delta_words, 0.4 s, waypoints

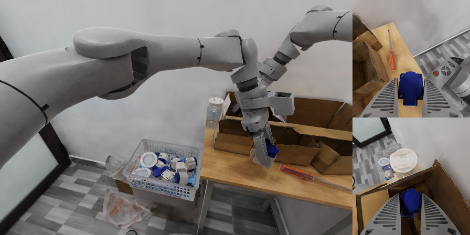R 293 325 603, -38 91 16, 60 11 79, 52. L 310 360 338, 40 88 -26, -64 7 -76, 66. Base. Camera 470, 0 54 84, 100 0 0

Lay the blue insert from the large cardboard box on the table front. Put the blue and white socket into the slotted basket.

R right 3 up 50 near 44 tipnear 1 ccw 2 close 5 L left 138 up 3 away 45 tipnear 1 ccw 26 tipright 1 close 5
